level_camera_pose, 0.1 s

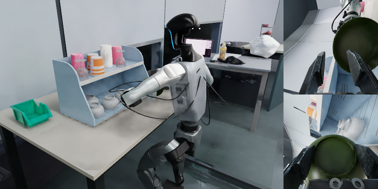R 63 404 1201, -95 -6 -32, -18 90 39, 71. L 42 374 1094, 54 -23 81, 1 97 26, 36. Camera 528, 0 37 93, 100 0 0
R516601550405494468482590539071 L510593523554477581501597526036

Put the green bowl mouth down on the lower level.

R514600552404503473489587549052 L511595521556478580502597525036
